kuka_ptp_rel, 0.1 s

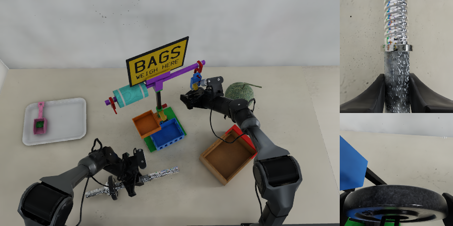R joints 10 111 -74 80 30 -69, 490 -109 170, 58 58 -57, 42 -81 -40, 96. L joints -24 97 -40 -43 42 83, 196 101 54, -15 -43 -89, -94 -22 26, 25. Camera -2 -7 1046, 43 -1 -90, -2 -100 0

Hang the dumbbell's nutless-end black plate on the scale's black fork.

R: PTP_REL {A1 0.01, A2 0.06, A3 0.06, A4 0.24, A5 -0.03, A6 -0.26}
R: GRIP(55.1)
L: GRIP(0.0)
